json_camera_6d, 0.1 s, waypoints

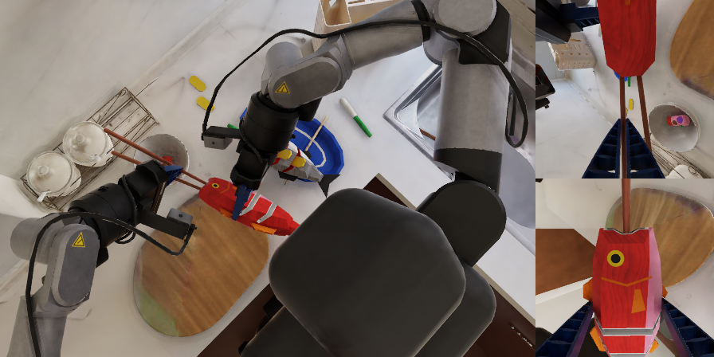R -47 49 842, -30 77 56, 29 -49 82, 77. L -181 -14 841, 48 -38 79, -36 73 58, 5. Camera 1240, 0 -21 -98
{"right": {"position": [-0.047, 0.049, 0.842], "rotation": [-0.909, -0.411, 0.071, 0.286, -0.491, 0.823], "gripper": 0.077}, "left": {"position": [-0.181, -0.014, 0.841], "rotation": [0.798, 0.564, -0.213, -0.364, 0.732, 0.576], "gripper": 0.005}}

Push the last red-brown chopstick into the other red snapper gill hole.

{"right": {"position": [-0.047, 0.049, 0.841], "rotation": [-0.907, -0.415, 0.071, 0.289, -0.490, 0.823], "gripper": 0.037}, "left": {"position": [-0.179, -0.012, 0.842], "rotation": [0.795, 0.570, -0.206, -0.375, 0.730, 0.571], "gripper": 0.000}}
